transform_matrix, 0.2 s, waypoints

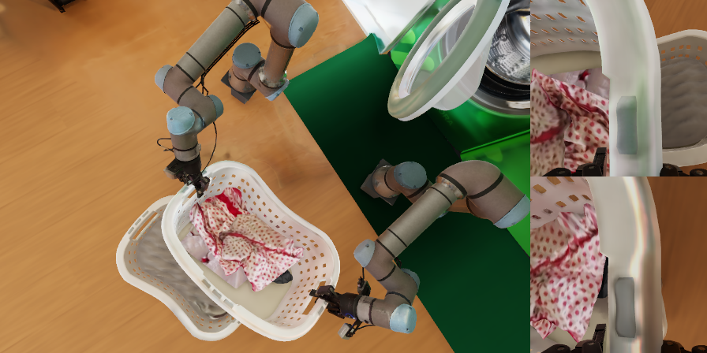R -626 -320 536, -34 55 -77, -31 -83 -46, 39. L -576 228 534, -44 -41 -80, -12 91 -40, 39. Camera -602 61 1700, 18 0 -98, 58 -81 10
right matrix: 0.889 -0.308 -0.339 -0.626 -0.081 -0.834 0.546 -0.320 -0.451 -0.458 -0.766 0.536; gripper: 0.039
left matrix: -0.891 -0.118 -0.439 -0.576 0.081 0.910 -0.408 0.228 0.448 -0.399 -0.800 0.534; gripper: 0.039

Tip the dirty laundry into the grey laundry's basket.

right matrix: 0.885 -0.313 -0.344 -0.626 -0.080 -0.832 0.550 -0.318 -0.458 -0.459 -0.761 0.539; gripper: 0.000
left matrix: -0.889 -0.123 -0.441 -0.578 0.079 0.908 -0.412 0.227 0.451 -0.401 -0.797 0.537; gripper: 0.000
